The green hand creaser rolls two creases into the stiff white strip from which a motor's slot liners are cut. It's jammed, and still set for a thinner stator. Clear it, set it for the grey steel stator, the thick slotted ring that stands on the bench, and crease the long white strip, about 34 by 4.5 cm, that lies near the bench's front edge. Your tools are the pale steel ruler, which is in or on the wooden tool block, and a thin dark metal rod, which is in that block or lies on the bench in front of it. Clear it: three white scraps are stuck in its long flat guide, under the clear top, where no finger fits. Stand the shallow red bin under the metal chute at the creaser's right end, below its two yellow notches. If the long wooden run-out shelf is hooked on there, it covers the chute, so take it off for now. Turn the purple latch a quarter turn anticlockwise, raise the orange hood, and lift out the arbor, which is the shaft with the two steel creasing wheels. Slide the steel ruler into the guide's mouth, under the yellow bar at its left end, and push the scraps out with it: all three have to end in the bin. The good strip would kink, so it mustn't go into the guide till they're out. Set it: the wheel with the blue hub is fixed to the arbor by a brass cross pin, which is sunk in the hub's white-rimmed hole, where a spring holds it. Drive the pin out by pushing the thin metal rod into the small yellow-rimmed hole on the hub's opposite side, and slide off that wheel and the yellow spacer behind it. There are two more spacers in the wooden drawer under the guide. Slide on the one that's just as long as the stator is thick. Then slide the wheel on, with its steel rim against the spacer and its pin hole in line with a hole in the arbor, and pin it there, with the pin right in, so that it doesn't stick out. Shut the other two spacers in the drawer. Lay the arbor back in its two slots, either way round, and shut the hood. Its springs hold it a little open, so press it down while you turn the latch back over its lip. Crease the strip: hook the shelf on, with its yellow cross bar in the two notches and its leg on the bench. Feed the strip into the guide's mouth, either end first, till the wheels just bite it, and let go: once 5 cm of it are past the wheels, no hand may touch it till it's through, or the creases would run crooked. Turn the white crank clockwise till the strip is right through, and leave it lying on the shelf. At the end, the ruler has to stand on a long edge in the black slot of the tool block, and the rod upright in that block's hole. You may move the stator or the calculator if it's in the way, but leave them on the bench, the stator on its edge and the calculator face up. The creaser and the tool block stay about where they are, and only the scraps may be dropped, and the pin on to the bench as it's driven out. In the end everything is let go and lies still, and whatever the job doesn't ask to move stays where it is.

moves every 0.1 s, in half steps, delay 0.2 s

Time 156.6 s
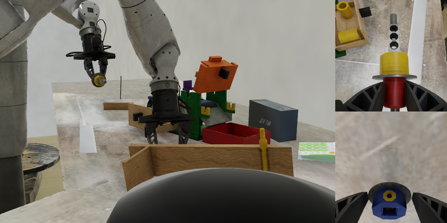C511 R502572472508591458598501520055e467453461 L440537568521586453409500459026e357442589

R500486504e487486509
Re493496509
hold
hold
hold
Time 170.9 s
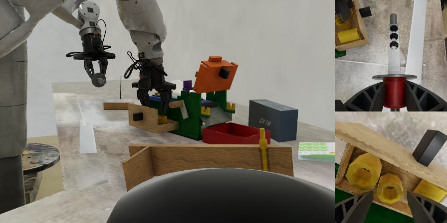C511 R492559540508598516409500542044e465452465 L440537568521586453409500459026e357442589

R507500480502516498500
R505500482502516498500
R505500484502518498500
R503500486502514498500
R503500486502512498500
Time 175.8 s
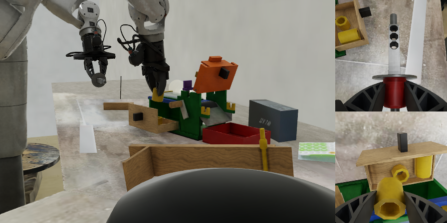C511 R493541530505597523448483584034e457439453 L440537568521586453409500459026e357442589

R492492503516522531490
R492492503512522531490
R492490503512522531490
R492490503512522529490e522522472
R492492501510522529490e522524468
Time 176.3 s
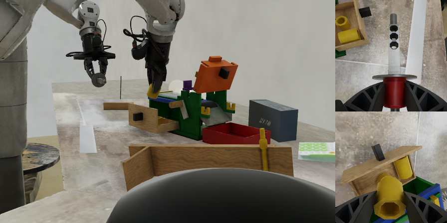C511 R490538531484592537473460588034e461443448 L440537568521586453409500459026e357442589

R488490505512522531490
R490488505512522531490
R492490501510522531490
R492492501510522531490
R492492501508522530490e520530465
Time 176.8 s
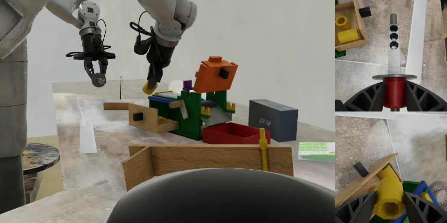C511 R487535532469581550504448586034e465448441 L440537568521586453409500459026e357442589

R496496500505512518490e514524473
R496496504504504506490
R496498504
hold
hold
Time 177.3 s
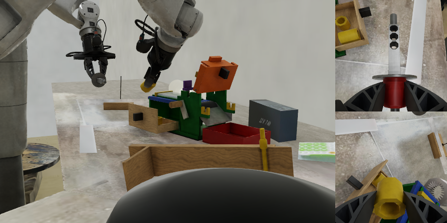C511 R486534532463573558523447581034e468452437 L440537568521586453409500459026e357442589

hold
R488500507503504508490e504506496
R457502517510516527490e511520479
R422506527516532553490e517538459
R398506529517546573490e518552443
R391502521511552581490e516560433
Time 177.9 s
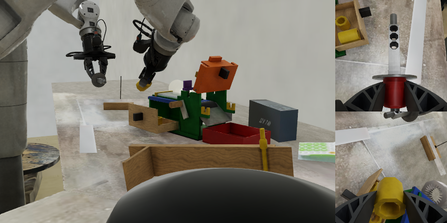C511 R480534535460564565537447576034e469454433 L440537568521586453409500459026e357442589

R394498509504550584490e509562429
R406498498497542576490e504560436
R423500491494530561490e499548448
R449498491497518538490e498530468
R478498497499506516490e499512486
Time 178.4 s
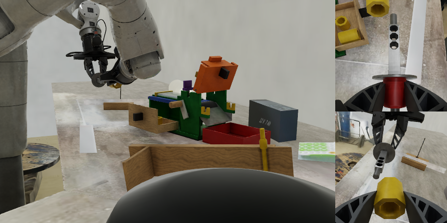C511 R457534538461533586589489545034e471467419 L440537568521586453409500459026e357442589

R494498500
hold
hold
hold
R498500504
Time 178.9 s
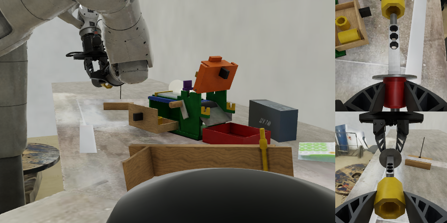C511 R452534538461529587592500540034e471471415 L440537568521586453409500459026e357442589

R496502506502502502490
R491502515
R486500523
R484500527
R488500525
R489500523
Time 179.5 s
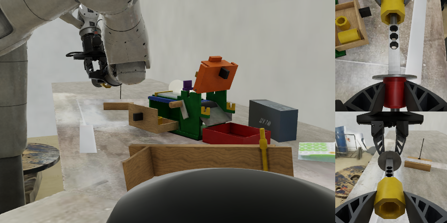C511 R451534541462528588592501539034e472471418 L440537568521586453409500459026e357442589

R489500521
R491502517
R493500516
R493500516
R493500515
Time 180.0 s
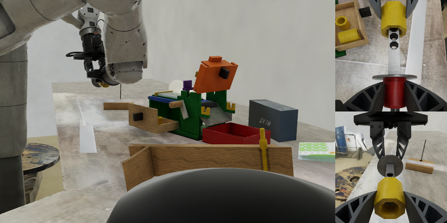C511 R448534546462528588592501539034e474471423 L440537568522586453409500459026e357442589

R493502513
R495502512
R495500510
R497500510
R495500510
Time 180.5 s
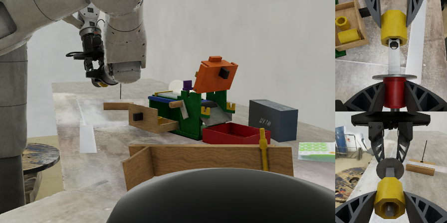C511 R447534549462528588592501539034e475471427 L440537568522586453409500459026e357442589

R497500508
R496500506
R496502506
R497502508
R497500508
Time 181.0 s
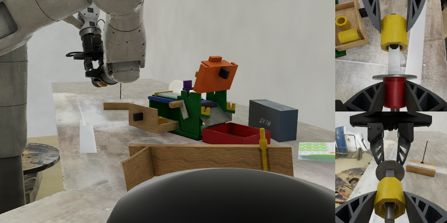C511 R446534551462528588592501539034e476471428 L440537568522586453409500459026e357442589

R496500506
R496500506
R496500506
R499500508
R497502508
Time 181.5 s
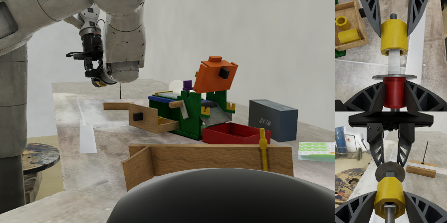C511 R446534552462528588592501539034e476471430 L440537568522586453409500459026e357442589

R496502506
R496500504
hold
hold
hold
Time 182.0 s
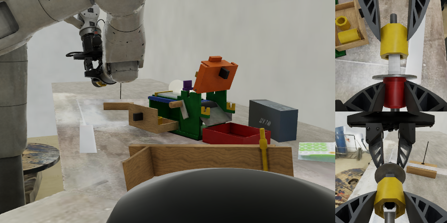C511 R445535554462528588592501539034e476471431 L440537568522586453409500459026e357442589

hold
R500500502500500500515
R500500502500500500515
R500500500500500500511
hold
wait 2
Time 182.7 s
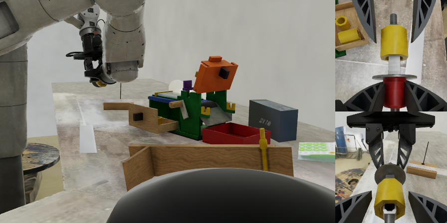C511 R445534554462528588592501539047e476471431 L440537568522586453409500459026e357442589

hold
R504498494500500500518
R505498488500500500518
R507498485498500500510
R505498486
R507496487
R505496490
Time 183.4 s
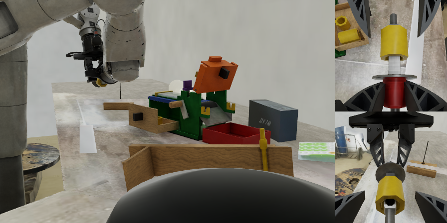C511 R446534552462529588592501540064e476471429 L440537568522586453409500459026e357442589

R505498492
R503498492
R503498490
R503498492
R503500492
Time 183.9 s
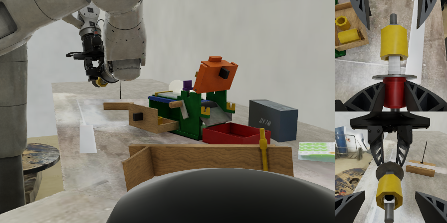C511 R447533550462529588592501539064e475470427 L440537568522586453409500459026e357442589

R504500494
R502500494
R502498494
R501498492
R503498492
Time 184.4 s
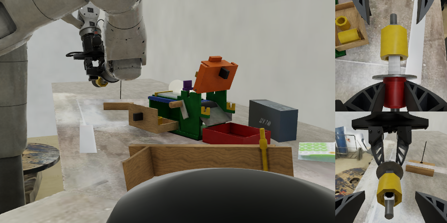C511 R447533548462529588592501539064e475470425 L440537568522586453409500459026e357442589

R504500494
R504500494
R504500494
R502500494
R502500496
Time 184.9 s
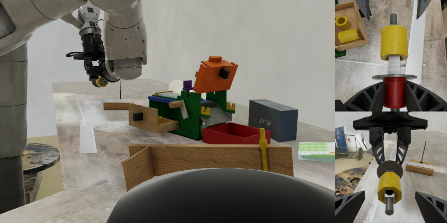C511 R448532547462529588592501539064e474470424 L440537568522586453409500459026e357442589

hold
hold
hold
R500510494494498494500e498490502
R503536480477490482500e491464517
R515562457456482469500e478428534
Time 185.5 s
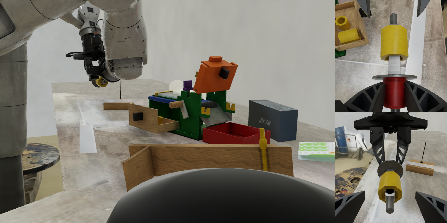C511 R448532546462530588592501540064e473468424 L440537568522586453409500459026e357442589

R547574431439482456500e461402545
R586564404428490449500e443388548
R615536384426500447500e427388545
R624502381433510450500e418402538
R611478396447514459500e426424529
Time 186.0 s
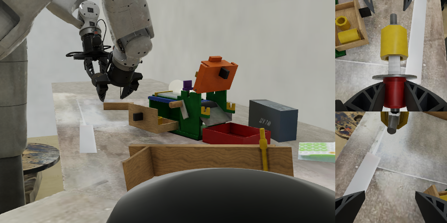C511 R460548528472578556586495551064e465450431 L440537568522586453409500459026e357442589

R572476433468512476500e449454519
R530488472487506491500e479482509
R506498494
hold
hold
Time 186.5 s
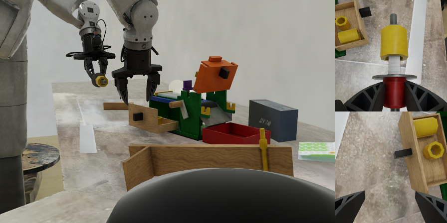C511 R479545510496596528588490546064e453436438 L440537568522586453409500459026e357442589

hold
R518522477488506499500e505502520
R559572418458522495500e518512565
R592610352423534489500e534530616
R600604323409538484500e536550644
R590566344416530480500e525560635
R558530402445516484500e512546591
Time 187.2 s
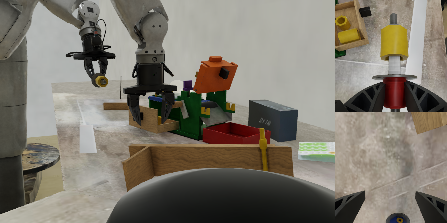C511 R492560489503600491595500531064e456439451 L440537568522586453409500459026e357442589

R526510464477504491500e505522540
R506504494
hold
hold
hold
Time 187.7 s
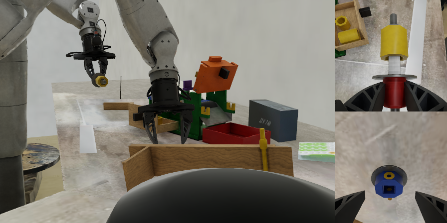C511 R502566472510591459598499520064e459446468 L440537568522586453409500459026e357442589

R497510508
R493516516
R497524508500500502490
R500526496500500500490
R503528488500500500493
R499522488
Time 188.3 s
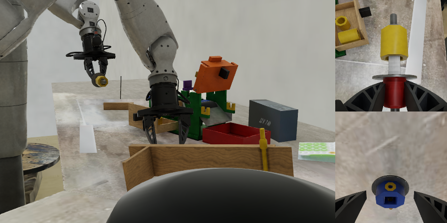C511 R502570473510590458598499521058e460449469 L440537568522586453409500459026e357442589

R500512494500500502467
R502502498500500500468
R502500500500500500480
R500500500500502500487
R500500500500502500487
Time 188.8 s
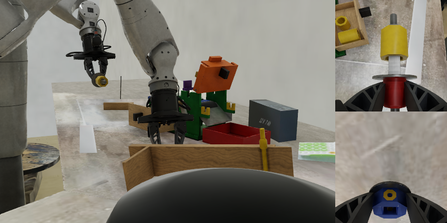C511 R502573472509590458598500521036e462451469 L440537568522586453409500459026e357442589

R500500500500500500487
R500460500
R500420500
R501430512514496505490
R489462519525492516490
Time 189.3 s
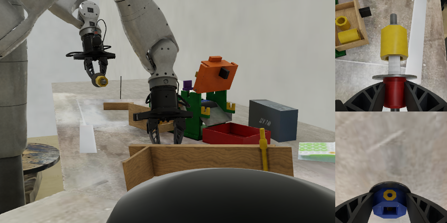C511 R501568472508590458598500520036e460448468 L440537568522586453409500459026e357442589

R481474519527492520490
R486474523529492518490
R486474523531492518490
R484474523531492518490
R491484513519496509490
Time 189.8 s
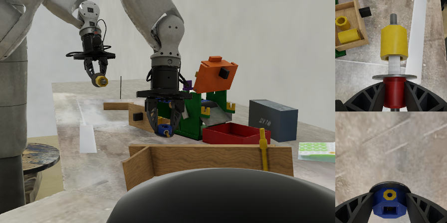C511 R498558477497598479595509528036e457440457 L440537568522586453409500459026e357442589

R498494502
hold
hold
hold
R487510521508496503490e506506494
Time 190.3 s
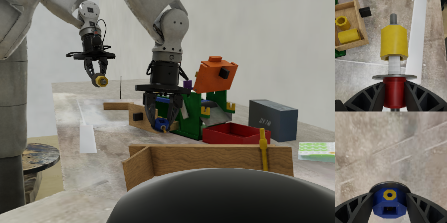C511 R496556479492599489594511532036e457439449 L440537568522586453409500459026e357442589

R447534572529490514490e520518477
R391548636558484526490e537534455
R348526685582484533490e546550435
R329472708597492536490e547560421
R339410701601502537490e541566417
R373370665592512534490e529564424
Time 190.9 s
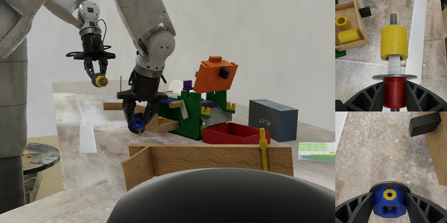C511 R474561510475591534589507546036e464446440 L440537568522586453409500459026e357442589

R415368614572516529490e518554437
R454408559543512519490e509534459
R483462521517504509490e503514484
R496490504
hold
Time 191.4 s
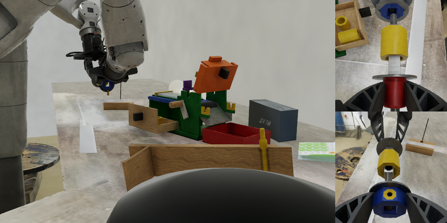C511 R451536541465547581592500540036e469458425 L440537568522586453409500459026e357442589

hold
hold
R498498504
R496500506504500502490
R496500506
R496502504504500502490
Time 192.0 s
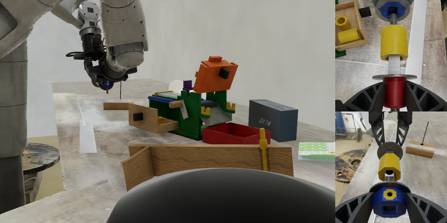C511 R450535542464545582592501540036e470459425 L440537568522586453409500459026e357442589

R496502504
R496504504
R496500506
R496500506
R496500506
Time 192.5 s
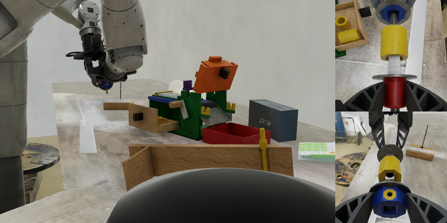C511 R450535543464542583592501540036e471460426 L440537568522586453409500459026e357442589

R496502506
R496502506
R498502506
R496500506
R496500506
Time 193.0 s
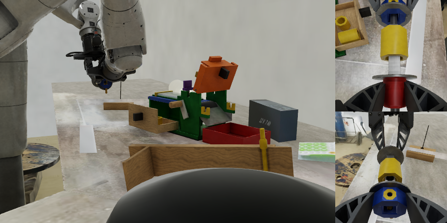C511 R449535545464542583592501540036e471460427 L440537568522586453409500459026e357442589

R496502506
R496502506
R496502506
R496500506
R496502506
